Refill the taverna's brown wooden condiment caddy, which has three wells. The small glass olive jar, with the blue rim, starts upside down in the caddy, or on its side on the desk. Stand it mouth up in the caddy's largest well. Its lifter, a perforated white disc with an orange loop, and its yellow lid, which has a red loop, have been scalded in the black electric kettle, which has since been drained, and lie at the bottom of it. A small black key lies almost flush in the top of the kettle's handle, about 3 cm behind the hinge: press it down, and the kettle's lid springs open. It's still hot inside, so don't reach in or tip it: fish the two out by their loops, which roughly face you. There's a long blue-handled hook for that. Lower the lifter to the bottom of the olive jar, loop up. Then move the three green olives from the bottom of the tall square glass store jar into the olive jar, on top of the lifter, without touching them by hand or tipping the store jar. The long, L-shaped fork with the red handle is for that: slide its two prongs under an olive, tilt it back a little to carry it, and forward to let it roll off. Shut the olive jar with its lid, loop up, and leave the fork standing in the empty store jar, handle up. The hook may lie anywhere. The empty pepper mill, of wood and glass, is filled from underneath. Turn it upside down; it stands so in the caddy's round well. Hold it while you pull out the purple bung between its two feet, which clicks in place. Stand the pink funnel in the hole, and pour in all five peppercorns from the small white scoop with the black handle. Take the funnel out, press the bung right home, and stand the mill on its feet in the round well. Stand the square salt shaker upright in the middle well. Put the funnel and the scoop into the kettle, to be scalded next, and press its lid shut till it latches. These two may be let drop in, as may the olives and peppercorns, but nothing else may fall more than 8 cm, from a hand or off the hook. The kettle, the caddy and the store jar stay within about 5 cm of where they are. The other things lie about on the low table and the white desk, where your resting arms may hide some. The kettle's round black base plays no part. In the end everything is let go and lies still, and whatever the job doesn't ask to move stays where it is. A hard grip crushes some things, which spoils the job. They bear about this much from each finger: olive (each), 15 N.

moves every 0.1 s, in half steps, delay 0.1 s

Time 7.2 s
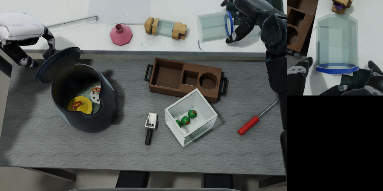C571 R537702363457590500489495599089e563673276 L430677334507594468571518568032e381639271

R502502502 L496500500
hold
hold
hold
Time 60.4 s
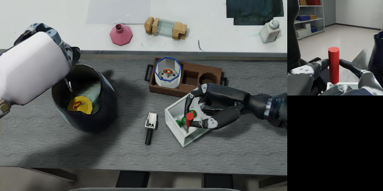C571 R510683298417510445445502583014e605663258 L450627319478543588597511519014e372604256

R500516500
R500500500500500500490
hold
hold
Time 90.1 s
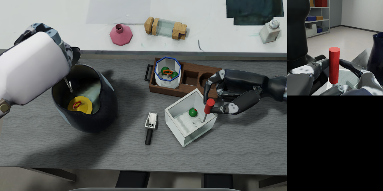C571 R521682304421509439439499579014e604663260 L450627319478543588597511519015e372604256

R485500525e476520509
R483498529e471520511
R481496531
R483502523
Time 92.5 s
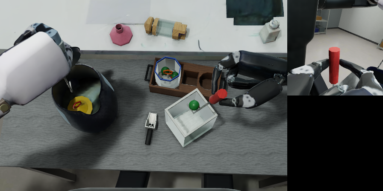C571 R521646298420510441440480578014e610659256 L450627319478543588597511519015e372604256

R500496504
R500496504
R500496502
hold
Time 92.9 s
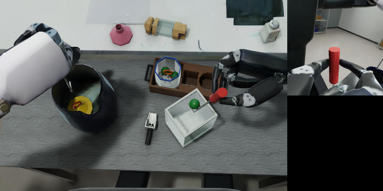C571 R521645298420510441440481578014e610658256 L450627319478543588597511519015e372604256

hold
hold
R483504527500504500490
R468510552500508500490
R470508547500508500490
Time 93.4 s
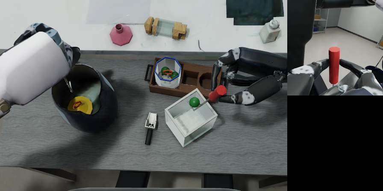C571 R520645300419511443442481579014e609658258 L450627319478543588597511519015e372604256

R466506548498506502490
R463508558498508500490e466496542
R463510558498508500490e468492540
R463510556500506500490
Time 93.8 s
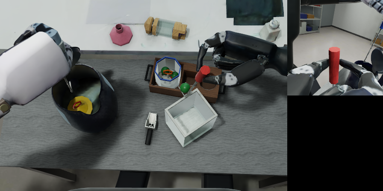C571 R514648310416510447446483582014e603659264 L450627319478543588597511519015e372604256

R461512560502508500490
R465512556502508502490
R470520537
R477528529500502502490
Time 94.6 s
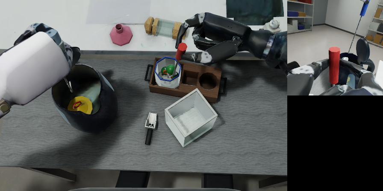C571 R506654324412510453452483586014e593661271 L450627319478543588597511519015e372604256

R498524500
R498526500
R498526500
R498526500
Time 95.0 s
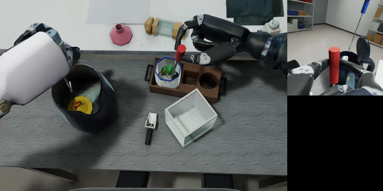C571 R506657324413511453452482586014e592662271 L450627319478543588597511519015e372604256

R500526498
R500520498
R500514500
R498510500
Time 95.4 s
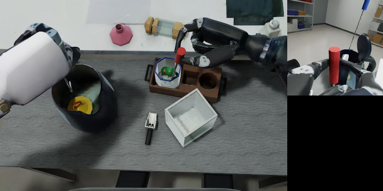C571 R506659324412510453452482586014e591664271 L450627319478543588597511519015e372604256

R498508500
R498508498
R500508500
R500506500
R500504500
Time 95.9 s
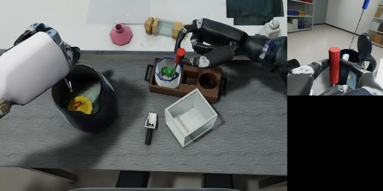C571 R506660324413510453451482586014e591664271 L450627319478543588597511519015e372604256

hold
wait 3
R493498516492500496490
R486496533484500493490
R476492547477500489490
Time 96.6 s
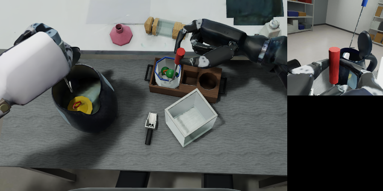C571 R506662325413510452451487586014e590663272 L450627319478543588597511519015e372604256

R470486551475498487490
R478484535486498493490
R479484531490498494490
R481490531486500493490
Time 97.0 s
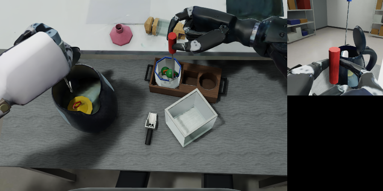C571 R502662333413509451451502587014e584658279 L450627319478543588597511519015e372604256

R480492533484500493490e474456533
R483486523490498496490e481458529
R487490521494498494490
R491488520496500496490
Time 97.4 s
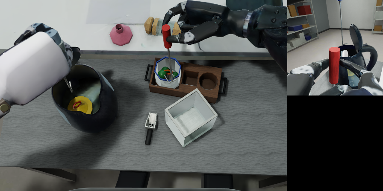C571 R500662338414507449451513586014e580653283 L450627319478543588597511519015e372604256

R489490519494500496490
R489492515492500496490
R489492515492500496490e485466519
R489492515492500496490e485464519
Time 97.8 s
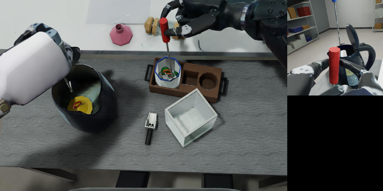C571 R499662340414507450451517586014e578650286 L450627319478543588597511519015e372604256

R493492514
R496488510
R496488504
R498492502
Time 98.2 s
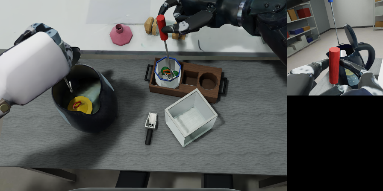C571 R497662342414507449452522585014e576646288 L450627319478543588597511519015e372604256

R498492502
R498492500
R500494500
hold
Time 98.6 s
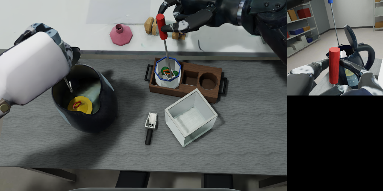C571 R497662342414507449452521585014e576646288 L450627319478543588597511519015e372605256

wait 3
R512484493504496506490 L496528498500502502490
R522466489506494510490 L494558496500506502490
R520472493506496508490 L494558492
R531476475511496512490 L492560492494502500490
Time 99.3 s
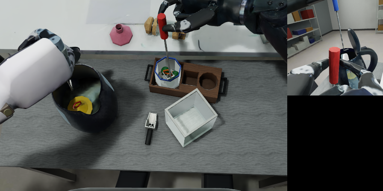C571 R498658341415505447448519584014e577645287 L450631319479541589598513517015e371607255

R538474452517494515490 L494558496500504502490
R544480448517494517490e565512467 L494564494
R542478452513498513490e564504465 L494566492494504500490
R536470448512500507490 L496562492494504500490
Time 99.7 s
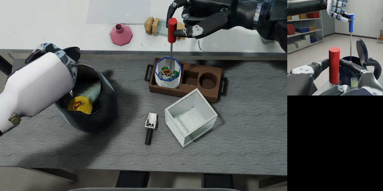C571 R503651333418501443443504582014e586646283 L449641318481539590598514515015e370612254

R531460440512498509490 L494562492496504502490
R526472459508500508490 L496544494
R528482457506500504490 L500524496
R529484445508500502490 L502508500
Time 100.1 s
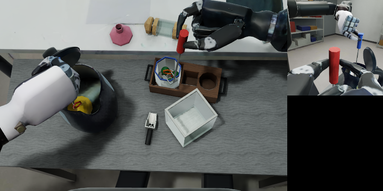C571 R507645324418501442442496582014e595646278 L448650317482540590598516512015e369616253

R533478430510498502490
R526488453
R526504453502500498490
R527514441502498494490
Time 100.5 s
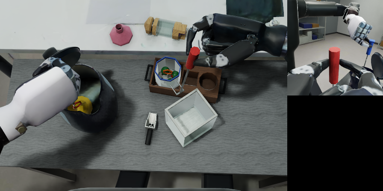C571 R511642314419504441441492580014e603644272 L448650317482541590598516512015e369616254

R533520426502498490490
R524516455502500492490 Le498510498
R521540469504500496490 Le498510498
R517562473506502500490
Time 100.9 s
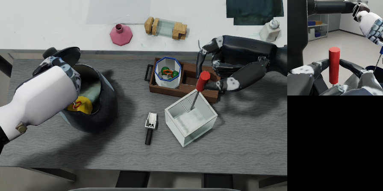C571 R515644304420508440440492579014e610644266 L448650317483541590598514512015e369617254

R511550477
R509558484500500502490
R507568488504500504490
R506554494
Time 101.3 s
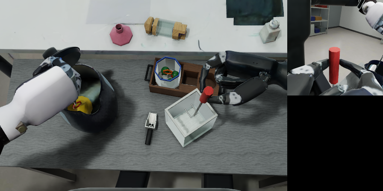C571 R517653301420511441440488579014e611649262 L448650317483541590598515512015e369617254

R504562494500502504490
R504572490506500506490
R504556492e483560475
R502550494498502504490e481560473
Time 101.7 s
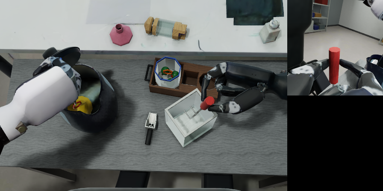C571 R518664299420511441440484578014e610656259 L448650317483541590598515512015e369617254

R502550494500502506490
R502558492502502506490
R502556490502500504490
R502550492502500504490e473558471
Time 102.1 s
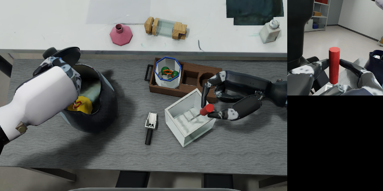C571 R519671299419511442441481578014e607664255 L448650317483541590598515512015e369617254

R502544494502502504490e471560469
R500536496500504506490
R500528492
R502520496e479534481
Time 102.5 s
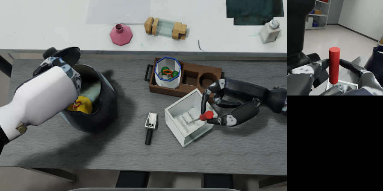C571 R519679297419511442441478578014e602673251 L448650317483541590598515512015e369617254

R502518498502500502490e475538479
R498520498
R498524494
R500524494500500502490
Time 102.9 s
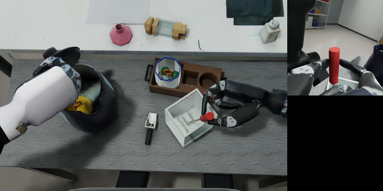C571 R519681297419511442441477577014e599677249 L448650317483541590598515512015e369617254

R502522496e473532481
R500514496e477530483
R498506498
R498508496
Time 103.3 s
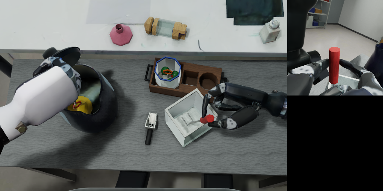C571 R520683297420511442441475577014e596681247 L448650317483541590598515512015e369617254

R500506498
R500506498
R500506498
R500506500
hold
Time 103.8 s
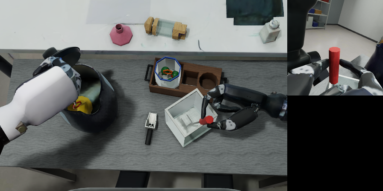C571 R519684297419510442441476577014e596681246 L448650317483541590598515512015e369617254

hold
hold
hold
R500500500502500500540 L494518492498500498490
R500500500502500500540 L487536487
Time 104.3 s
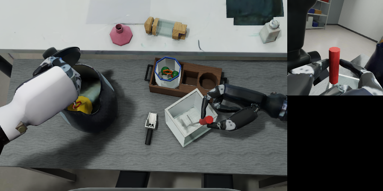C571 R519684297419510442441476577014e596682246 L448650317483541590598515512015e369617254

R500498500500500502527 L487546485
R500498500500500502506e484518491 L487548487494498498490
R514492509e484514495 L494542492
R521488517 L500534494
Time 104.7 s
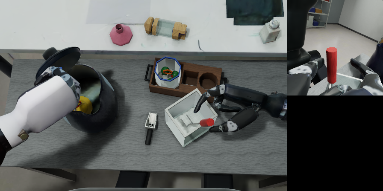C571 R520684297420511441441475577044e595682246 L446658315482542589598515512015e368621252

R525488521 L500526498
R519490515 L502516498
R517488513 L502512498
R517488513e494502504 L504510498
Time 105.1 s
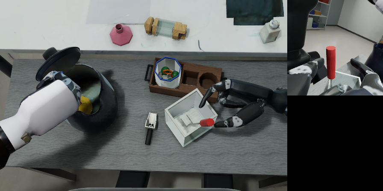C571 R523683299419509442441475577044e594683247 L446662315482543589598515513015e368623252

R519490515e494502504 L504512498
R515490515 L502512500
R510492510 L502510500
R510490510 L502510498
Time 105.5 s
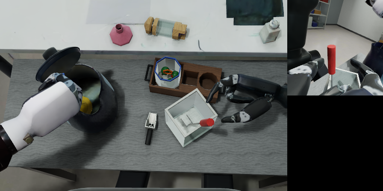C571 R526682301419510442442475577044e594682247 L446664315482543589598515513015e368625252

R513490511 L504508498
R508492508 L504506498
R506494506 Le498512496
R504494502
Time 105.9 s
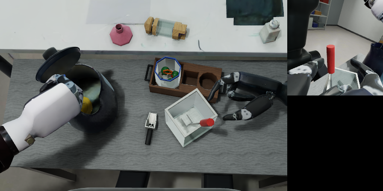C571 R527681302419509442441475577044e594682248 L446666315482543588598515513015e368626252

R504494502
R504494502
R504494502
R502496502
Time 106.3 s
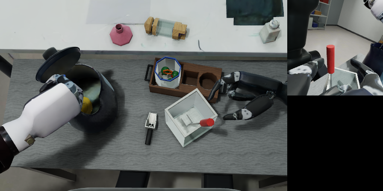C571 R527681302419510442441475577044e594682248 L446666315482543589598514513015e368627251

hold
hold
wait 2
L498496510
L497494522
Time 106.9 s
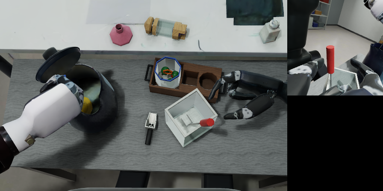C571 R527680303419510442441475577044e594682249 L446666315483543589598514512015e368627252

L495492528
L495488530
L497482522
L497474516
